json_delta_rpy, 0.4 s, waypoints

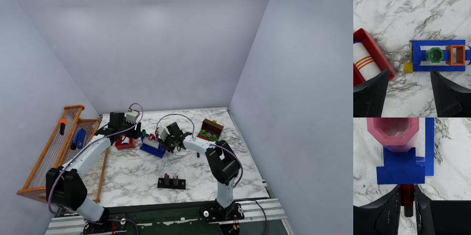R 367 -20 74, 34 61 -72, 88 -48 1, 20. L 430 157 181, 67 -36 -65, -47 -88 0, 63. Camera -111 -68 879, 67 -4 -74, -8 -100 -2

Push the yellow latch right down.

{"right": {"grip": 0.00}, "left": {"position": {"x": -2.7, "y": 2.0, "z": -5.5}, "rotation": {"roll": 0.5, "pitch": 1.3, "yaw": 0.0}, "grip": 0.75}}
